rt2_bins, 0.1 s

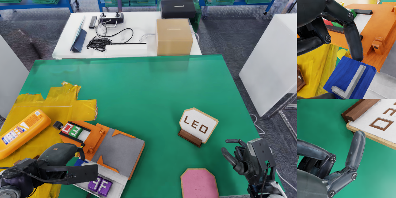R 370 -306 151, 55 78 -30, 74 -62 -27, 35, tips 79 128 64, 55 133 144, 33 95 74, 11 104 76, -11 113 68. L 319 209 125, -6 -20 -98, -92 39 -2, 39, tips 50 -124 95, 3 -141 151, -10 -96 73, -31 -98 75, -50 -97 68. Camera 153 -23 734, 59 -2 -81, -2 -100 1

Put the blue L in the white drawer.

0 128 128 128 128 128 128 157 128 128 128 128 128 128 128 128 128 128 128 128 128 128 128 125 130 113 129 127 128 254 128 128 128 128 128 128 128 128 128 128 128 128 128 128 128
